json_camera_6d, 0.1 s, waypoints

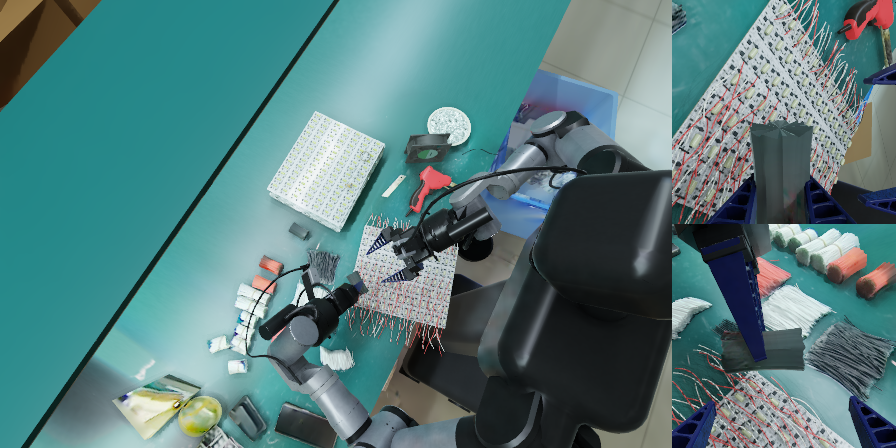R 106 112 1006, -77 51 37, -45 -86 24, 80. L 55 162 1021, 51 -36 79, 60 -51 -62, 28. Camera 1143, 0 -28 -96
{"right": {"position": [0.106, 0.112, 1.006], "rotation": [-0.443, -0.017, -0.896, -0.453, -0.859, 0.240], "gripper": 0.080}, "left": {"position": [0.055, 0.162, 1.021], "rotation": [-0.623, -0.781, 0.047, 0.597, -0.513, -0.617], "gripper": 0.028}}

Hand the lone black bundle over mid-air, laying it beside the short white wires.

{"right": {"position": [0.122, 0.101, 0.996], "rotation": [-0.442, -0.022, -0.897, -0.450, -0.859, 0.243], "gripper": 0.080}, "left": {"position": [0.064, 0.199, 1.021], "rotation": [-0.632, -0.774, 0.029, 0.670, -0.566, -0.480], "gripper": 0.000}}
